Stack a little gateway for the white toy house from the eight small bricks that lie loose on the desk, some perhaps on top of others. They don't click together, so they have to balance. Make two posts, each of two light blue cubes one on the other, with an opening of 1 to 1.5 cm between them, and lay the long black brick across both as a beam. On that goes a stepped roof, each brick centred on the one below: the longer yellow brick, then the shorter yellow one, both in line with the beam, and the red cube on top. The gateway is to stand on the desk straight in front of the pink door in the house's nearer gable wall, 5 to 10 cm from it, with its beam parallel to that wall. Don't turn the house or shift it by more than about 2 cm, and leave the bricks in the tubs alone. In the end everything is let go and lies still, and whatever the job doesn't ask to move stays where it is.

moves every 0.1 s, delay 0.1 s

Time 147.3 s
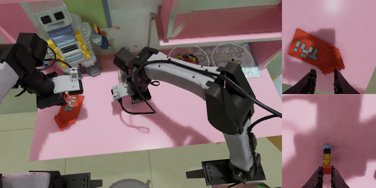C565 R492668328489599496469500595017 L432639314513599503527499404024

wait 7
R500491500
R500484500
R500474500
R500464500
R502458500500500501516
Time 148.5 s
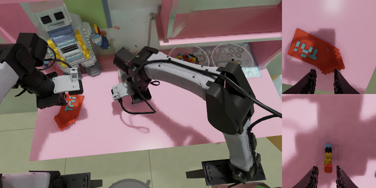C565 R492667328489599496469501595024 L432639314513599503527499404024

R506458498500500500516
R518457494499500499508
R527453491
R538452491
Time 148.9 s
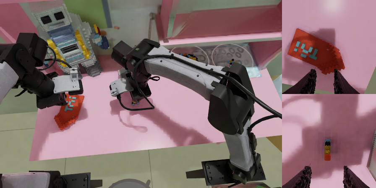C565 R493660328490599495469502595039 L432639314513599503527499404024

R545452491
R543463489
R544474487
R542482487
